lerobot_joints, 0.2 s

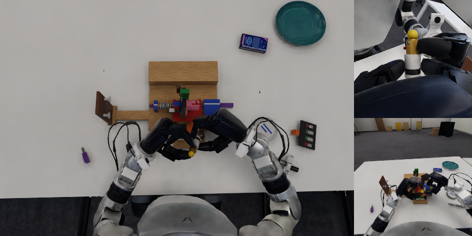R joints -12 -43 21 -21 17 2 27, 233 -22 182, -48 80 -35, 63 60 49, 22, tips -19 65 119, -20 103 119, -53 46 56. L joints 6 18 -24 -18 -9 -15 -11, 213 -11 200, -34 -94 0, 67 -25 70, 19, tips 6 71 123, 12 106 121, 51 52 62. Camera 147 23 832, 22 1 -98, 3 -100 0
{"right_j1.pos": -11.7, "right_j2.pos": -42.7, "right_j3.pos": 21.3, "right_j4.pos": -20.5, "right_j5.pos": 17.0, "right_j6.pos": 2.0, "right_j7.pos": 27.0, "right_grip.pos": 23, "right_thumb_x.pos": -19.3, "right_thumb_y.pos": 65.3, "right_thumb_z.pos": 118.7, "right_index_x.pos": -19.5, "right_index_y.pos": 102.6, "right_index_z.pos": 118.5, "right_middle_x.pos": -52.6, "right_middle_y.pos": 46.4, "right_middle_z.pos": 55.8, "left_j1.pos": 5.8, "left_j2.pos": 18.1, "left_j3.pos": -23.6, "left_j4.pos": -17.9, "left_j5.pos": -9.4, "left_j6.pos": -15.4, "left_j7.pos": -11.3, "left_grip.pos": 20, "left_thumb_x.pos": 6.4, "left_thumb_y.pos": 70.6, "left_thumb_z.pos": 122.6, "left_index_x.pos": 12.3, "left_index_y.pos": 105.6, "left_index_z.pos": 121.2, "left_middle_x.pos": 50.8, "left_middle_y.pos": 52.1, "left_middle_z.pos": 61.7}

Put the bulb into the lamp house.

{"right_j1.pos": -11.5, "right_j2.pos": -42.7, "right_j3.pos": 21.3, "right_j4.pos": -20.4, "right_j5.pos": 17.0, "right_j6.pos": 1.7, "right_j7.pos": 27.0, "right_grip.pos": 5, "right_thumb_x.pos": -19.3, "right_thumb_y.pos": 65.3, "right_thumb_z.pos": 118.7, "right_index_x.pos": -19.6, "right_index_y.pos": 102.9, "right_index_z.pos": 118.6, "right_middle_x.pos": -52.6, "right_middle_y.pos": 46.4, "right_middle_z.pos": 55.7, "left_j1.pos": 5.8, "left_j2.pos": 18.1, "left_j3.pos": -23.6, "left_j4.pos": -17.9, "left_j5.pos": -9.4, "left_j6.pos": -15.4, "left_j7.pos": -11.3, "left_grip.pos": 0, "left_thumb_x.pos": 6.4, "left_thumb_y.pos": 70.6, "left_thumb_z.pos": 122.6, "left_index_x.pos": 12.4, "left_index_y.pos": 105.8, "left_index_z.pos": 121.3, "left_middle_x.pos": 50.8, "left_middle_y.pos": 52.1, "left_middle_z.pos": 61.7}
